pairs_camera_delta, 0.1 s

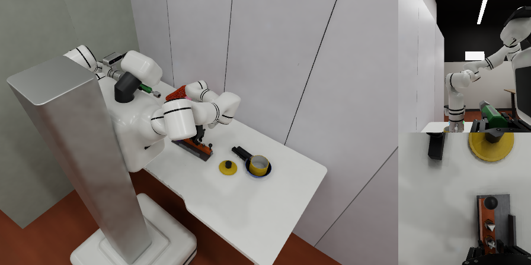R -3 46 1319, 0 70 71, -60 57 -56, 27. L -261 -213 1188, 78 37 -50, -62 57 -54, 28. Camera 1027, 0 -70 -72

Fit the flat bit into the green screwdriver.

R: position x=-32 y=-16 z=+14 rotation rx=+0.1 ry=-0.4 rz=-0.1 grip=+1 | L: position x=+0 y=+0 z=+0 grip=-27
